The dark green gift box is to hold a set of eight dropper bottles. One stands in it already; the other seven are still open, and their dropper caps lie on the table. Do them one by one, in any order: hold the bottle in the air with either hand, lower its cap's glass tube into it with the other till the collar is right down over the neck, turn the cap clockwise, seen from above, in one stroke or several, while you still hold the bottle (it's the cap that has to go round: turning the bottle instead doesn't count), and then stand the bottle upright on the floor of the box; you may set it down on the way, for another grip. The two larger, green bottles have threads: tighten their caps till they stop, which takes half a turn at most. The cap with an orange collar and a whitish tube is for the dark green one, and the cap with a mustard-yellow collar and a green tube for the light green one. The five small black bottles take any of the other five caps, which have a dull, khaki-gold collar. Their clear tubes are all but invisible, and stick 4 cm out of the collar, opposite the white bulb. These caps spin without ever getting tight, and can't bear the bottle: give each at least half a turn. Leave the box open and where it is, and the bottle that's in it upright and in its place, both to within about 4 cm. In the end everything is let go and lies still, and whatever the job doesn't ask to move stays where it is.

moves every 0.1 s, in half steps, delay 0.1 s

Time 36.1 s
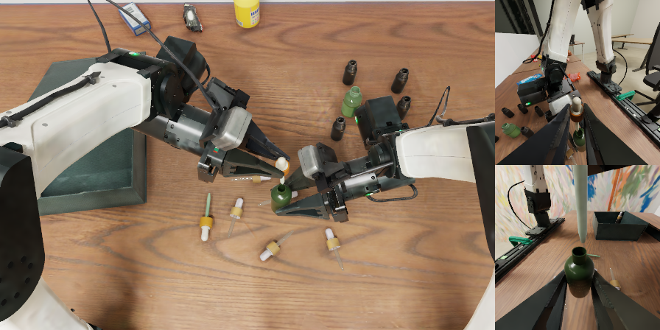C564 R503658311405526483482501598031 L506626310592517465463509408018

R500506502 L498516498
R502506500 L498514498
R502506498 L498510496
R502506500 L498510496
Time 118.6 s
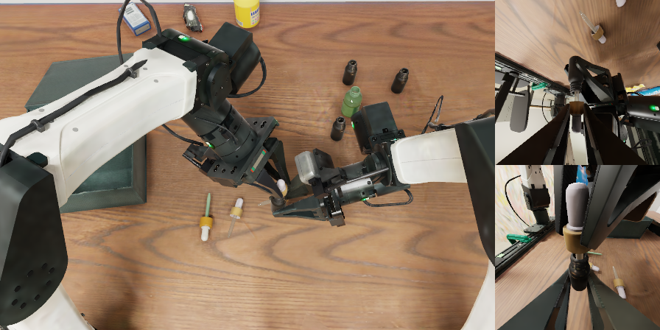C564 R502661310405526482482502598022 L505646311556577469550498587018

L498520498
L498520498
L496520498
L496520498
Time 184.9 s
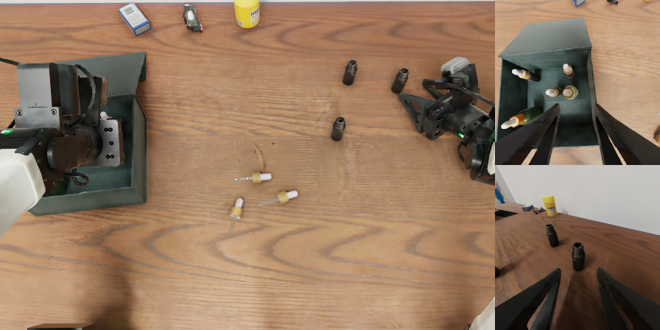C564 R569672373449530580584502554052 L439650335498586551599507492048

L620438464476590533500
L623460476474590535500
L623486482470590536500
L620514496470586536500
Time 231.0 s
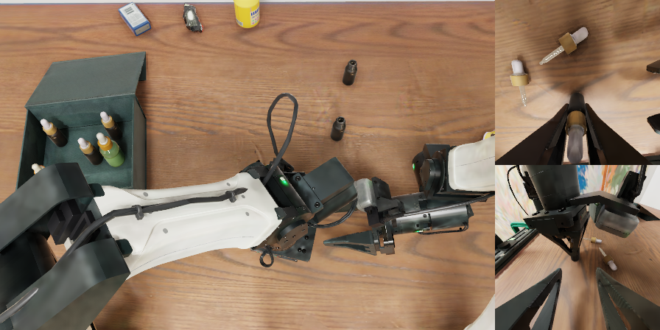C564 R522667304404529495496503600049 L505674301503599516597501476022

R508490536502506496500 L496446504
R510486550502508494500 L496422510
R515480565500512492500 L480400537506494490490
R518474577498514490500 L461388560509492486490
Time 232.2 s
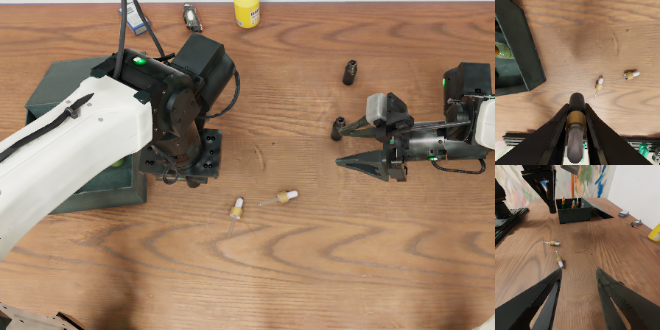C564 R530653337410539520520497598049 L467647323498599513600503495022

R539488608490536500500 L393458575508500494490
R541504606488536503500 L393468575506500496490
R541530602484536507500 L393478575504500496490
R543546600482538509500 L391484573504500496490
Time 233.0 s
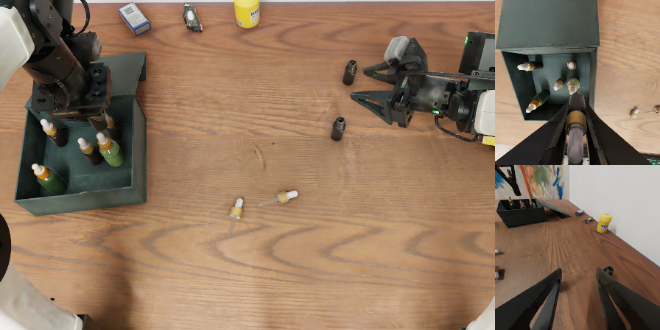C564 R541657367420533551551492586049 L428645346497599514600502509022

R543568570487534521500 L411496562506500498490
R539566562485530523500 L430514551506500498490
R524560547485524519500 L463526532506504496490
R514556537487518513500 L483528525508504496490
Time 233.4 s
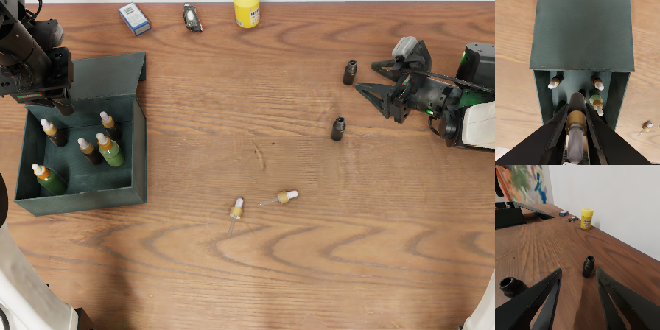C564 R546665376425526561562497578049 L414649354497599513599502513022

R505544528488512509500 L497520512506504496490
R503536526492508504500 L500522498
R503526522496506502500 L500514496
R503518520 L498508498
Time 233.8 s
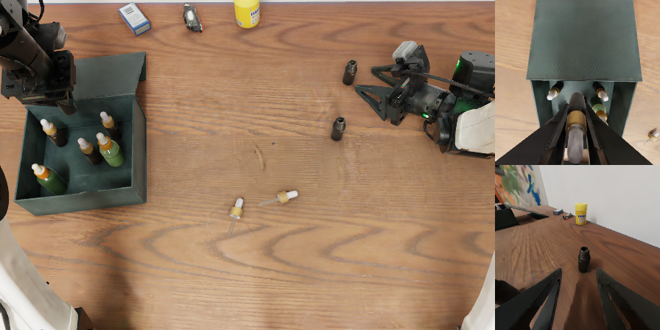C564 R547670377426526562565502576049 L414652355497599515599501512022

R503516516
R501516516
R501516516
R503516516
R500516510
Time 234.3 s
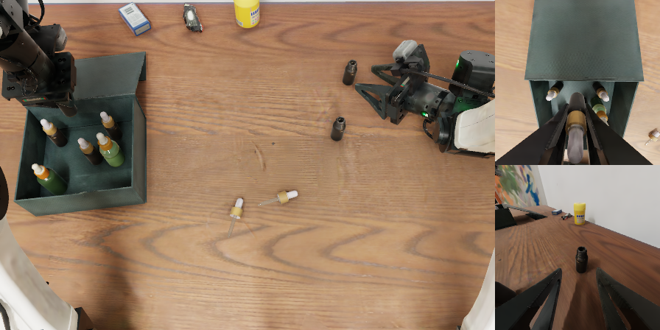C564 R547670379427526563566502575049 L414653355498599515599501512022

R498510506
R498504504
R496500502
hold
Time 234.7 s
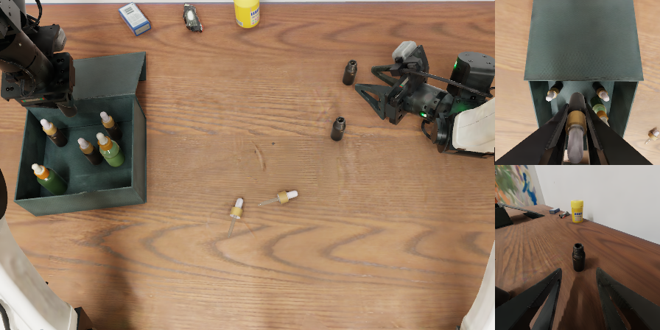C564 R548672379428527564567502574049 L414653355499599516599500511022

hold
hold
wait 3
L498516498
L496534494500500502490
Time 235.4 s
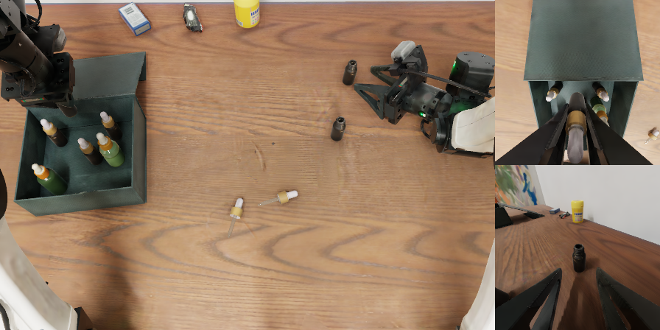C564 R547672379428527564567502575049 L414653356499599516599500511022

L498560492
L498574492
L500576492
L500570490
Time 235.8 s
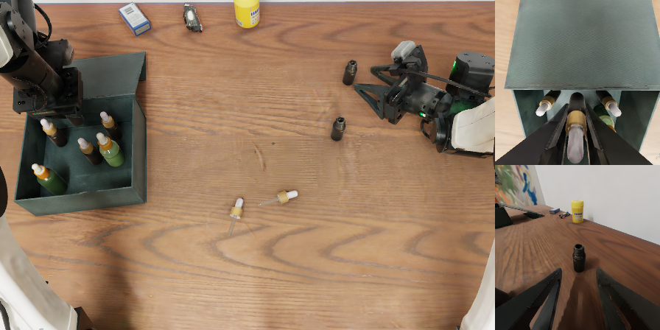C564 R547672379428527564567502575049 L414665355498599517599500511022

L500552494
L498538496
L498526498
L498522498
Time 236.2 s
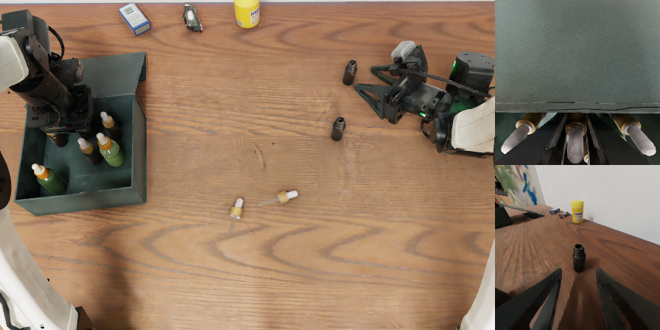C564 R547672379428527564567502575049 L414673355499599516599500511022

L498514498
L498508498
L498508496
L498508496
L498506496498500502515
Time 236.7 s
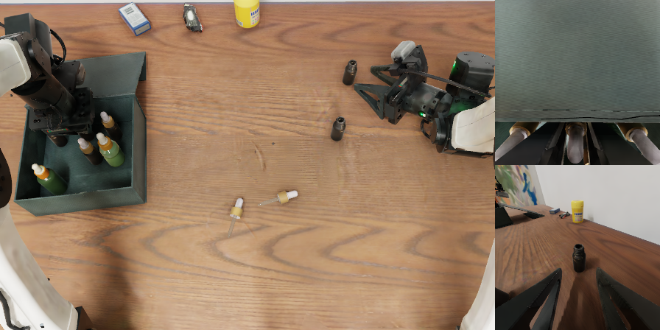C564 R547672379428527564567502575049 L414674355499599516599500511022

L498502496498500502515
L498488496498500502511
L498472498
L498442500
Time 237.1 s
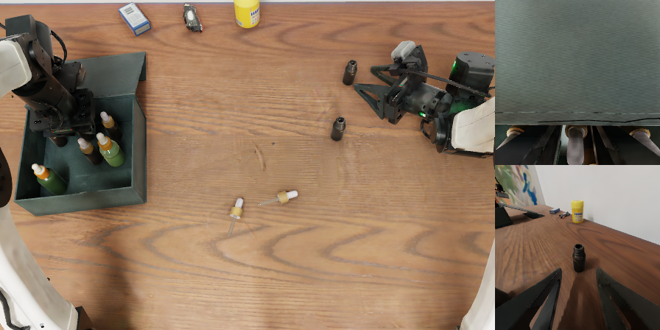C564 R547672379428527564567502575049 L414674354499599515599499511036

L496414508
L493376522510500506500
L491352528516500507500
L517352521516512507512
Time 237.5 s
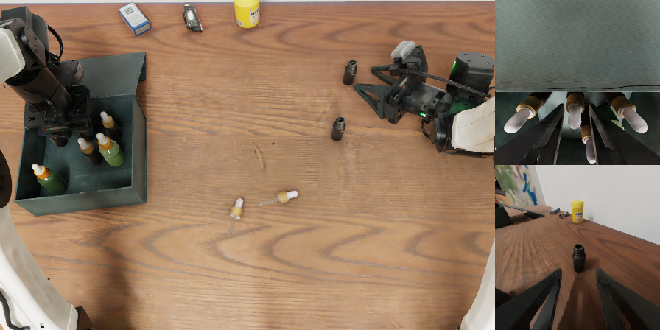C564 R547672379428527564567502575049 L415668351501600508599498511036

L545366510514522509512
L582404490508536510506
L613430483505548512500
L625448470501554512500
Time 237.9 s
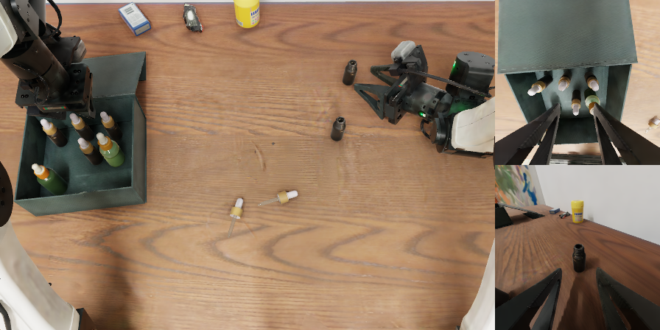C564 R547672379428527564567502575049 L426653351501600510600500496048

L624462456495556512500
L620472450495554514500
L618474452497554514500
L616478450497554512500
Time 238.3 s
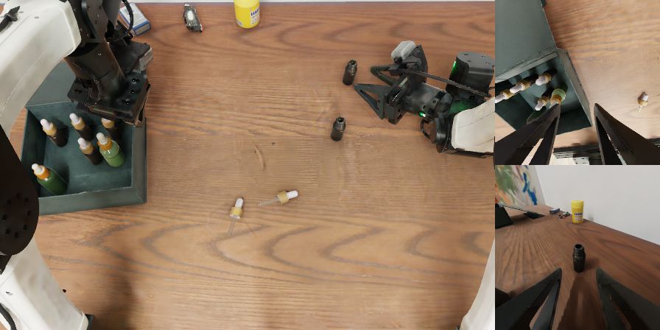C564 R547672379428527564567502575049 L446652345500600504595502469048

L616482452497554512500
L614492452495552512500
L614500454495552512500
L614514458492552510500
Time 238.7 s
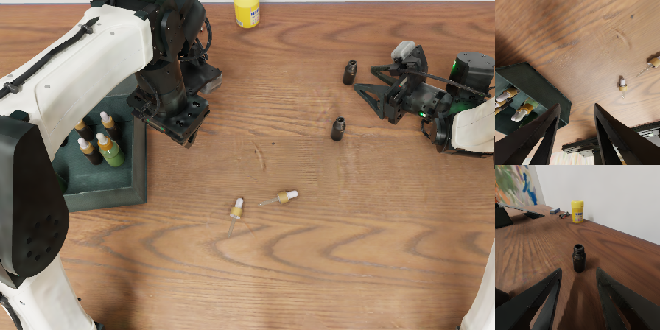C564 R547672379428527564567502575049 L470653335495600499579503438048

L614522464492552510500
L617522468494552510500
L619522470496552508500
L617522470496550508500
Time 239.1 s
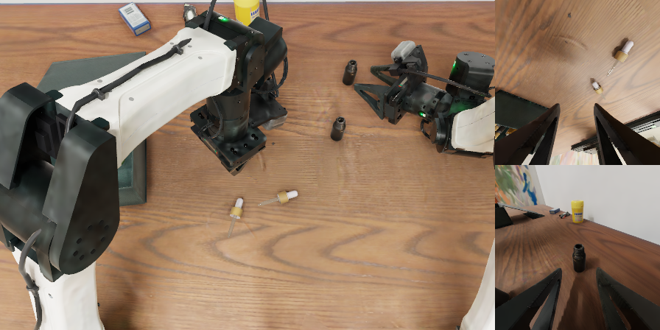C564 R547672379428527564567502575049 L490661327490599493558500418048

L615524470496550508500
L599522477498542506500
L583520482498536504500
L550516492502524502500
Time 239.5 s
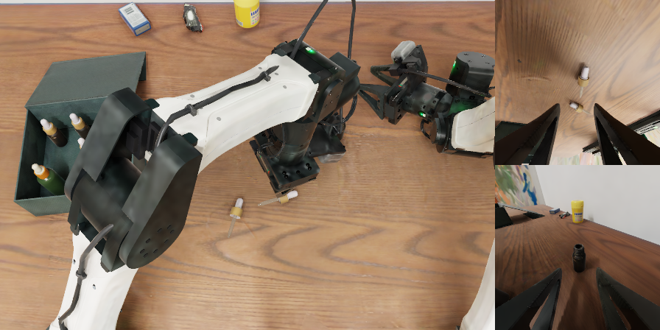C564 R547672379428527564567502575049 L507668322484598491537497407048

L528514501504514502500
L514502505504508500500
L510496506506506500500
L510492506506504500500
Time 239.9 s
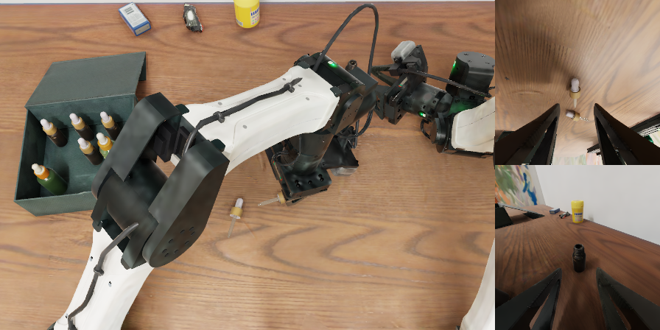C564 R547672379428527564567502575049 L509671321483598490532496405048

L510490506506504500500
L508490504506504500500
L508490504506504500500
L508490504
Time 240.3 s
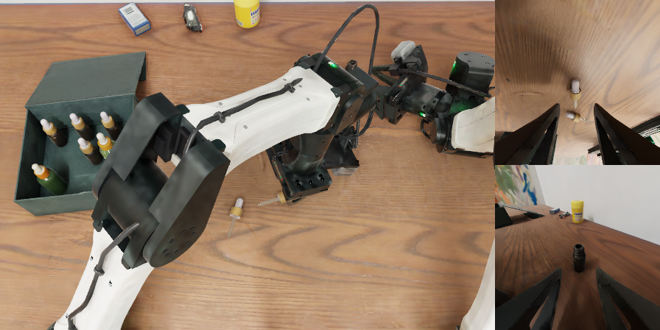C564 R547672379428527564567502575049 L509671321483598491532497405048

L508490504
L506490506
L504492506
L504492504
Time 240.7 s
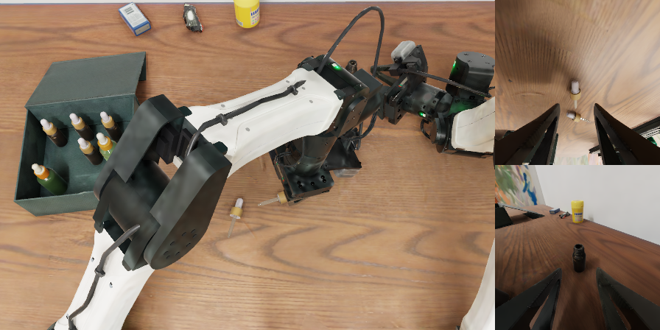C564 R547672379428527564567502575049 L509670321482598493531498405048

L502494502
L502494502
L502494502
L502494502
L502496502
hold
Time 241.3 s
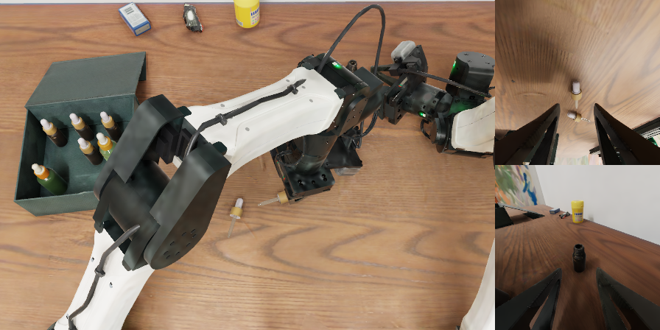C564 R547672379428527564567502575049 L510670321483598493531499405048

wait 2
R492508506 L498510500
R485516513 L496522498
R475526523 L490540494
R470526536 L477558487494498506500
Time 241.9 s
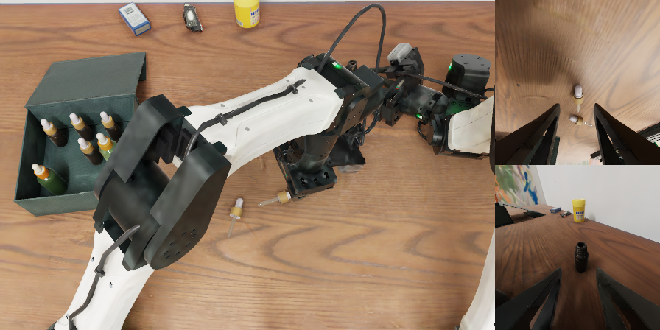C564 R544675380426527562565502576049 L512672323486599496530500405048

R474516541 L473556483492498508500
R478508541500506500500 L473552485492498508500
R492500532500508500500 L473544485492498508500
R501500522498508500500 L473538485492498508500
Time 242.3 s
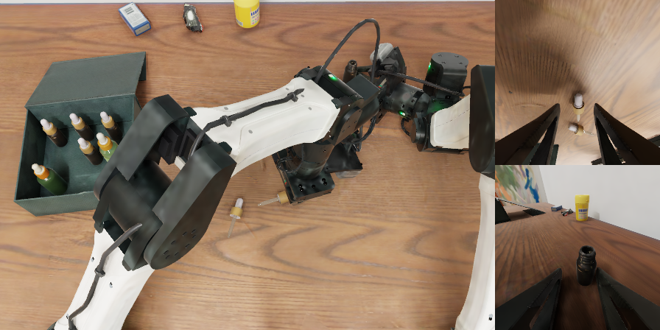C564 R539677384426526561564501577049 L511676323487599497530501405048

R507500516496508500500 L475532485492498508500
R507500514498508500500 L475528487492498508500
R507500514498508500500 L477526487492498508500
R507500514498506500500 L477526487492498508500
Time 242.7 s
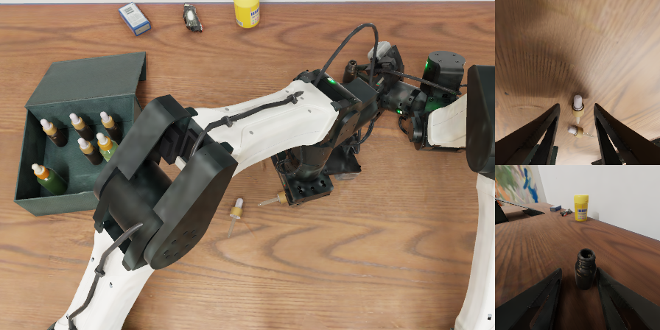C564 R539677384426526562565502576049 L510677322486599496530500405048

R507500512 L481524489492498506500
R504500506 L488520493494500506500
L492514494
L494508496
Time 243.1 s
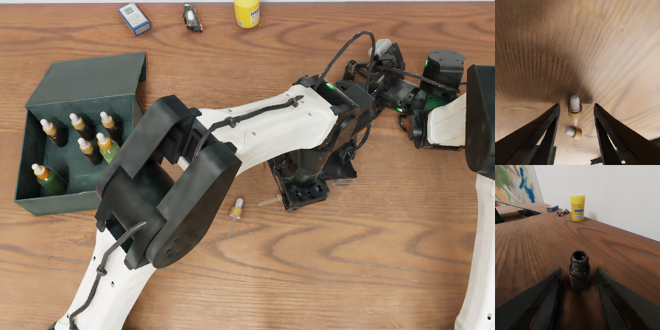C564 R540677386428527564567501575049 L509680321483598494530499405048

L496502498
hold
hold
R500498500500500502460 L500500500500500500461
R500498500500500502460 L500500500500498500461
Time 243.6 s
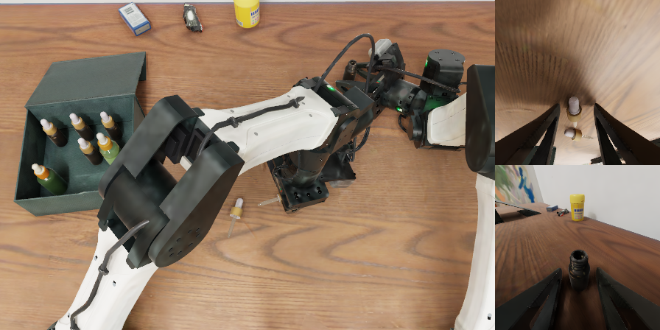C564 R540677386428527564567502575028 L509680320483598493530499405026

R500500500500500500482 L500500500500498500483
R500500500500500500488 L500500500500500500491
R500500500500500500488 L500500500500500500491
R500500500500500500488 L500500500500500500491
